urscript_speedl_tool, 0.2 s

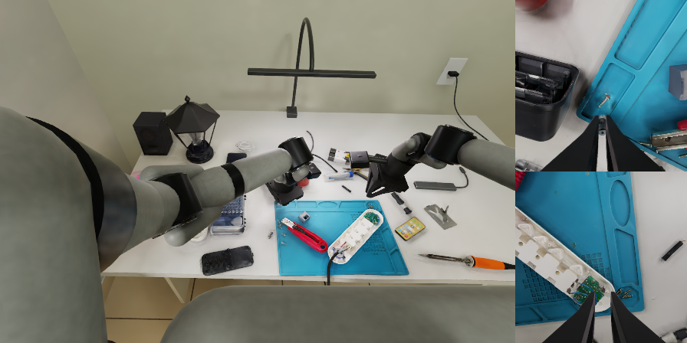R 307 532 430, -26 97 0, 14 4 99, 13. L 78 603 453, 5 99 14, 47 10 -87, 6. Base. Camera 639, 1 73 69, 100 -1 0

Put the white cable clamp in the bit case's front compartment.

speedl(in_tool([0.000, 0.000, 0.000, 0.00, 0.00, 0.00]), a=5) # right
rq_move(215) # right
speedl(in_tool([0.007, -0.002, -0.008, 0.00, 0.00, 0.00]), a=5) # left
rq_move(252) # left
set_base([0.000, 0.000, 0.00])
